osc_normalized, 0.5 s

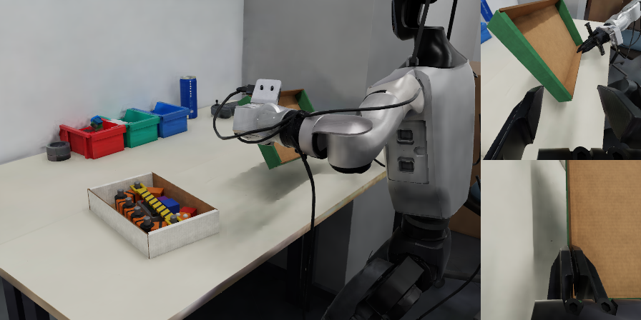R 257 -70 66, 57 75 -34, 57 -5 82, 2. L 229 168 177, 30 -88 -36, -95 -32 0, 62. Camera -319 966 478, 58 -73 -35, -78 -62 0

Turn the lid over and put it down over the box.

[0.127, -0.020, 0.037, 0.003, -0.442, 0.156, 1.00, 0.000, 0.000, 0.000, 0.004, -0.005, -0.003, -0.50]
